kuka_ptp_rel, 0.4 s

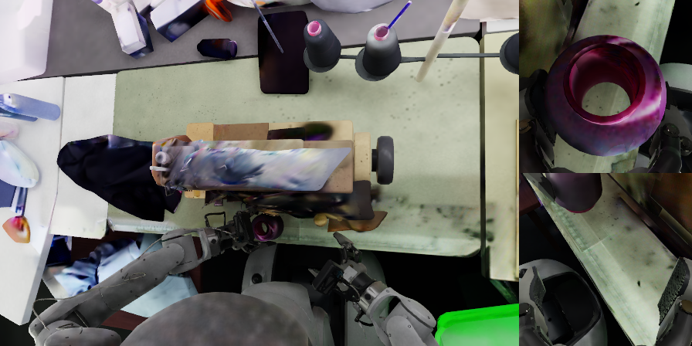R joints -146 -52 87 -128 -90 -23 -8, 155 -102 100, 51 75 -41, 83 -56 0, 109. L joints 95 -38 -45 -119 73 -18 -11, 205 47 72, 26 -80 -55, -95 -30 0, 86. Camera 305 -196 947, 5 30 -95, 2 -95 -30

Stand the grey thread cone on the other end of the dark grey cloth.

R: GRIP(109.0)
L: PTP_REL {A1 0.11, A2 0.13, A3 -0.18, A4 -0.22, A5 -0.11, A6 -0.04, A7 -0.05}
L: GRIP(48.7)
